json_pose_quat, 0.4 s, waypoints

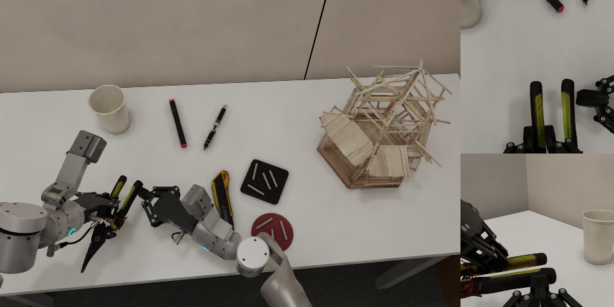R 501 200 111, 51 86 2, 86 -51 0, 0. L 484 261 118, 54 -19 -82, -33 -94 0, 14. Camera 181 21 870, 48 0 -88, 1 -100 1
{"right": {"position": [0.501, 0.200, 0.111], "rotation": [0.355, -0.609, -0.347, -0.618], "gripper": 0.000}, "left": {"position": [0.484, 0.261, 0.118], "rotation": [0.048, 0.940, -0.159, 0.297], "gripper": 0.014}}

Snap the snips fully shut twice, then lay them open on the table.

{"right": {"position": [0.497, 0.194, 0.111], "rotation": [0.355, -0.608, -0.349, -0.618]}, "left": {"position": [0.484, 0.260, 0.118], "rotation": [0.051, 0.940, -0.156, 0.298], "gripper": 0.000}}
